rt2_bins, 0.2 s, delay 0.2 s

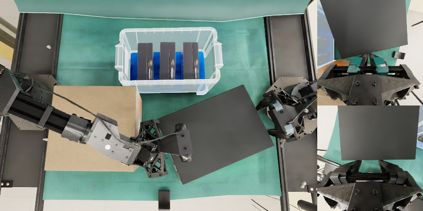R -68 -307 103, -17 41 -90, 92 38 0, 60. L -153 5 113, 5 -36 -93, -98 -18 2, 0. Camera -155 13 768, 20 1 -98, 1 -100 -1

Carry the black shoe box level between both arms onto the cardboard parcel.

0 129 127 128 128 128 128 0 129 128 127 128 128 128 255
